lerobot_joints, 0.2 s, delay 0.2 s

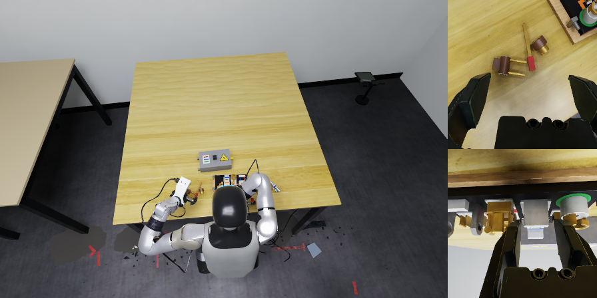R joints -113 -18 119 -28 -29 49 66, 271 4 50, 63 -2 -77, 3 100 0, 32. L joints 2 68 32 -42 -85 72 3, 229 190 96, 56 -32 -77, -49 -87 0, 82. Camera -199 20 1181, 53 -1 -85, -3 -100 -1
{"right_j1.pos": -112.7, "right_j2.pos": -18.5, "right_j3.pos": 118.7, "right_j4.pos": -27.7, "right_j5.pos": -29.1, "right_j6.pos": 49.0, "right_j7.pos": 65.7, "right_grip.pos": 39, "left_j1.pos": 1.8, "left_j2.pos": 68.0, "left_j3.pos": 31.9, "left_j4.pos": -41.7, "left_j5.pos": -85.1, "left_j6.pos": 71.6, "left_j7.pos": 2.7, "left_grip.pos": 100}

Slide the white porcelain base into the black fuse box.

{"right_j1.pos": -112.8, "right_j2.pos": -18.0, "right_j3.pos": 118.7, "right_j4.pos": -27.6, "right_j5.pos": -29.1, "right_j6.pos": 49.0, "right_j7.pos": 66.3, "right_grip.pos": 33, "left_j1.pos": 1.8, "left_j2.pos": 68.0, "left_j3.pos": 31.9, "left_j4.pos": -41.7, "left_j5.pos": -85.1, "left_j6.pos": 71.6, "left_j7.pos": 2.7, "left_grip.pos": 100}
